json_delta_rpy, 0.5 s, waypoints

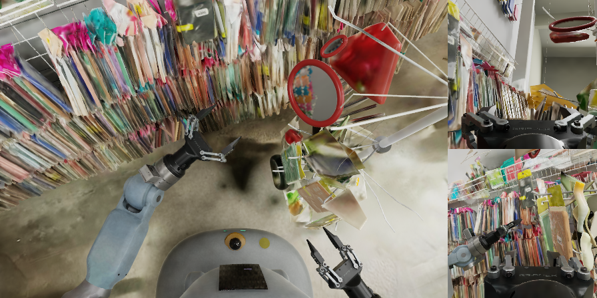R 158 -193 672, 84 55 0, 53 -82 -23, 52. L 443 10 710, 54 -77 34, -83 -54 9, 103. Camera 187 30 1536, 22 -1 -98, -3 -100 0

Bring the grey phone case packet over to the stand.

{"right": {"position": {"x": 40.4, "y": 96.4, "z": 9.5}, "rotation": {"roll": 5.8, "pitch": 3.8, "yaw": -2.9}}, "left": {"position": {"x": 91.7, "y": 54.4, "z": 96.4}, "rotation": {"roll": 6.4, "pitch": 6.0, "yaw": 27.4}}}
